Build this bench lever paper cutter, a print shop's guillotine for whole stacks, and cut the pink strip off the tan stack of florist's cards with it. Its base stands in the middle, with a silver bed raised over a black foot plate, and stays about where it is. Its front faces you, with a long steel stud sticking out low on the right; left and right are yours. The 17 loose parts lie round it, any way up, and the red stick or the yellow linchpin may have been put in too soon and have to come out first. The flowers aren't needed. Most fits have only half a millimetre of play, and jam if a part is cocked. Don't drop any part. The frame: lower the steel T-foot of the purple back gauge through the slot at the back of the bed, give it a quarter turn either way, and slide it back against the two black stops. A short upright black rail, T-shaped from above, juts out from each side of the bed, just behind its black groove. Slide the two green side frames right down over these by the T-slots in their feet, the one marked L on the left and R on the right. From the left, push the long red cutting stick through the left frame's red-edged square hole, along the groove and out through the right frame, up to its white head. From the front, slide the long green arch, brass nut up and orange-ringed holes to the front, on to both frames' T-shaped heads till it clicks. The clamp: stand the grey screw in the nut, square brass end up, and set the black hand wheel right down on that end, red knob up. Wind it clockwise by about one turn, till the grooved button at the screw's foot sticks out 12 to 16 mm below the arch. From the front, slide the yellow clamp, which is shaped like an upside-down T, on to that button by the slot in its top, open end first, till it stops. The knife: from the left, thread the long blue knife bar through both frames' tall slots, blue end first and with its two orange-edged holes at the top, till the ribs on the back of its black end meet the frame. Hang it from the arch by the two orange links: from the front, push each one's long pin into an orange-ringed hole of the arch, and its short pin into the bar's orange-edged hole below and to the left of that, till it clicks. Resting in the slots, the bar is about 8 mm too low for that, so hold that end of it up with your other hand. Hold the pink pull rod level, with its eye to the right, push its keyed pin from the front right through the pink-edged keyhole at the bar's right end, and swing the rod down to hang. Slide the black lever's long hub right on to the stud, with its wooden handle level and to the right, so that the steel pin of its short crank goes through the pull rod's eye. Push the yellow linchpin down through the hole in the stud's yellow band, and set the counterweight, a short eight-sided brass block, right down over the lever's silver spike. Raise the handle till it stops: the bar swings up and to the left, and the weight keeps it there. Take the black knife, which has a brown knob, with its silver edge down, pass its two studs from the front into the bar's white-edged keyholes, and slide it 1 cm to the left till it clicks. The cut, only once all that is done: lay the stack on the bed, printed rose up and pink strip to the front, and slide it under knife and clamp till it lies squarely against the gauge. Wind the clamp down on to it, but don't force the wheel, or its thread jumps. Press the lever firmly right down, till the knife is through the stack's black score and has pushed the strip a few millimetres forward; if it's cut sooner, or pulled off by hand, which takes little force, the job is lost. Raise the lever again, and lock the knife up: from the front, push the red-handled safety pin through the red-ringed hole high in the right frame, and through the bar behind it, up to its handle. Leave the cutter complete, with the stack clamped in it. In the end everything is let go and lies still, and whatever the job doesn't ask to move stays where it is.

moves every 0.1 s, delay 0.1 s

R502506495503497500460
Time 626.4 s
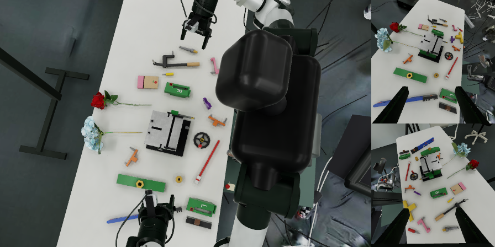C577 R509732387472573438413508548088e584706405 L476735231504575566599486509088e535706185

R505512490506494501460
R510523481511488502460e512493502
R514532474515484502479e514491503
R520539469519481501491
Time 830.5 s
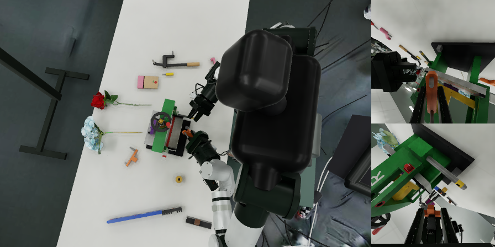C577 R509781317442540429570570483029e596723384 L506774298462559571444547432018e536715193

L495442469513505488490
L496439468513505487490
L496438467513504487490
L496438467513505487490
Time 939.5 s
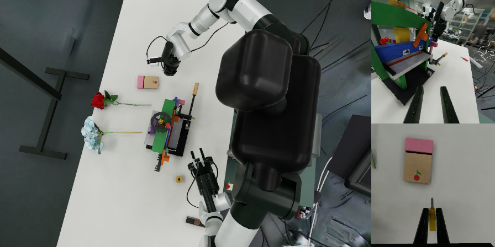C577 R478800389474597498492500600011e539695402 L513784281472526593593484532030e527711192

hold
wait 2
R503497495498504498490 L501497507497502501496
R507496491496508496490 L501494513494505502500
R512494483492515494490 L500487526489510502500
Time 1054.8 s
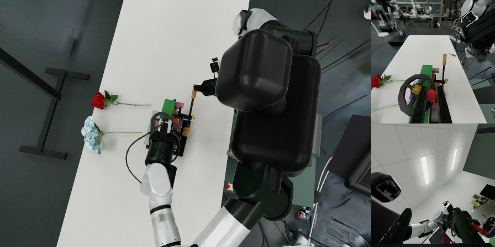C577 R518711331432430478427568510079e566717397 L484736302515550586598500482017e499680195

L494500494
L493500494
L492500495
L492500495
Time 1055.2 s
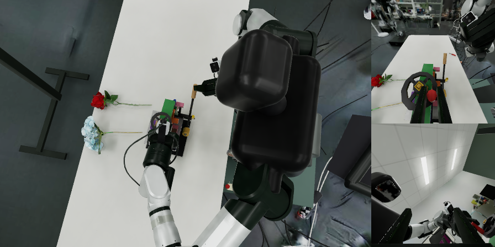C577 R518711331432430478427568510079e566717397 L482736300515549586598500482017e500681194

L492500496
L492500497
L492500498
L492500498
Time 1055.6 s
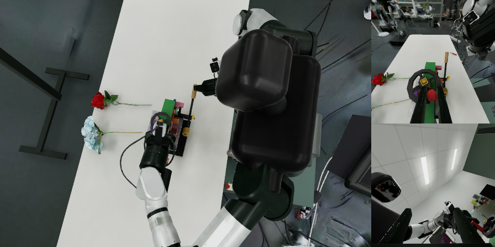C577 R518711331432430478427568510079e566717397 L479736299515550585598500482017e500681194

L492500499
L491500500
L492500501
L492500501
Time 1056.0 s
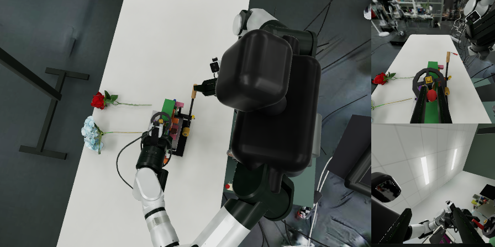C577 R518711331432430478427568510079e566717397 L476737298515550585598500483017e499682195

L492500502
L491500503
L492500504
L493500504
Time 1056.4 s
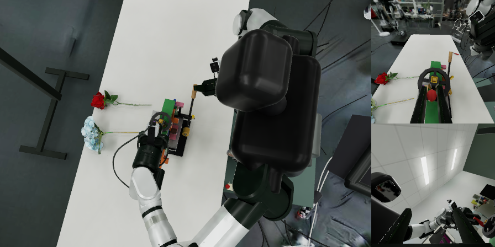C577 R518711331432430478427568510079e566717397 L473737299515550586599500483017e498683197

L494500505
L494500505
L495500505
L495500506
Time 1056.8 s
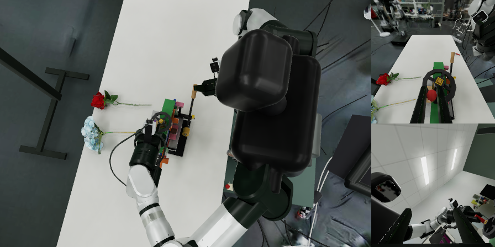C577 R518711331432430478427568510079e566717397 L470737301515550586599500483017e497684199

L495500507
L496500507
L497500507
L497500507
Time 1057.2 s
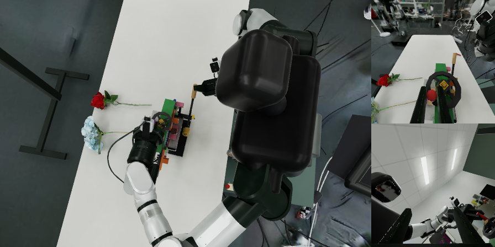C577 R518711331432430478427568510079e566717397 L468737303515550586599500483017e495685201

L498500508
L499500508
L499500508
L499500508
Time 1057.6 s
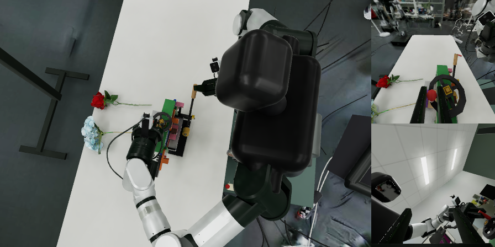C577 R518711331432430478427568510079e566717397 L467737306515550586598500483017e494686203

L500501508
L501501508
L502500508
L502500508
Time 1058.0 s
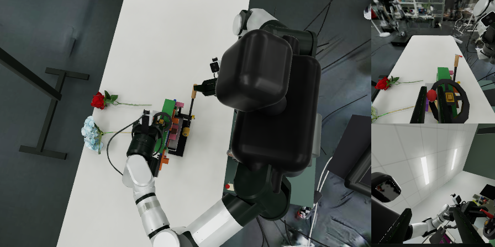C577 R518711331432430478427568510079e566717397 L467737309515549586599500483017e493686205

L503500508
L504501508
L504500507
L505500506
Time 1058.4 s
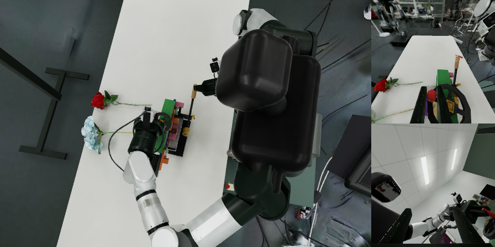C577 R518711331432430478427568510079e566717397 L469737312515549586599500483017e492687207

L505500506
L506500506
L506500506
L507500505
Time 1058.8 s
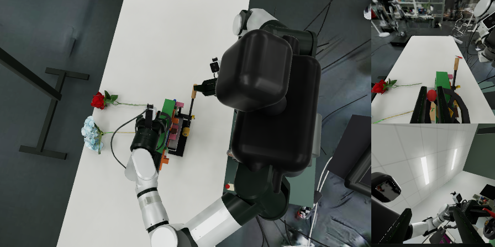C577 R518711331432430478427568510079e566717397 L471737314515549586599500483017e492686208

L507500504
L507500503
L504500502
hold
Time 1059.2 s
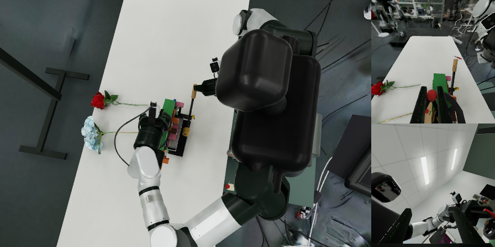C577 R518711331432430478427568510079e566717397 L473737316515549586598500483017e491686208

hold
hold
L502500500
L504500501
L506500501
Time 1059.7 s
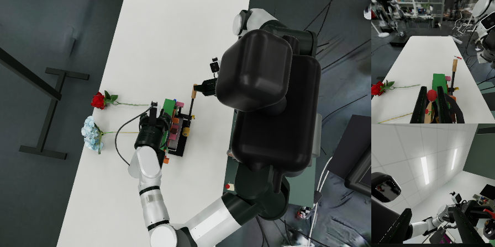C577 R518711331432430478427568510079e566717397 L474738316515550586598500483017e491686208

L506500501
L504500500
hold
hold
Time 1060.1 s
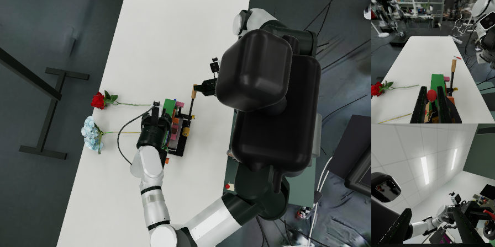C577 R518711331432430478427568510079e566717397 L476738316515550586598500483017e491686207

hold
L503500500
L506500500
L507500500
L507500499
